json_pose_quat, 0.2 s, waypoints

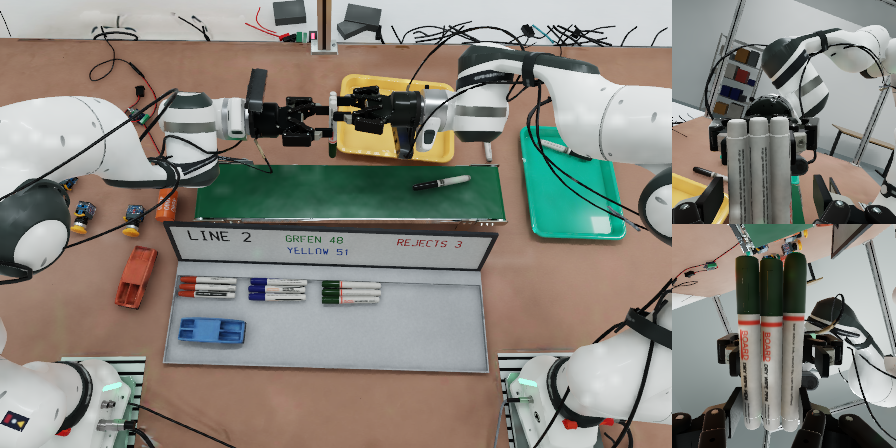R 557 -29 302, 0 100 0, -94 0 34, 50. L 540 -15 278, -1 -100 -1, -94 1 33, 76. Camera 7 3 1092, 34 -3 -94, -1 -100 3
{"right": {"position": [0.557, -0.029, 0.302], "rotation": [0.409, -0.405, 0.578, 0.579], "gripper": 0.050}, "left": {"position": [0.540, -0.015, 0.278], "rotation": [0.578, 0.576, -0.414, 0.404], "gripper": 0.076}}

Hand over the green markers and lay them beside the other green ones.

{"right": {"rotation": [0.408, -0.404, 0.578, 0.579], "gripper": 0.010}, "left": {"position": [0.547, -0.023, 0.274], "rotation": [0.579, 0.578, -0.410, 0.403], "gripper": 0.036}}
